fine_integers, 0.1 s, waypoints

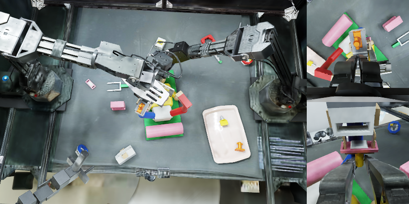R -79 59 93, -90 42 -14, 42 91 -1, 11. L -75 47 193, 2 -13 -99, 56 83 -10, 0. Camera -292 25 909, 28 0 -96, 5 -100 1
-7918,5899,9295,-3798,-16780,-3173,1112,-7456,4666,19312,8918,29433,-1835,0

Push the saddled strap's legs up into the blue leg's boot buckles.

-8228,5630,9606,-3687,-16829,-3175,0,-7456,5233,18078,9040,29590,-1172,0
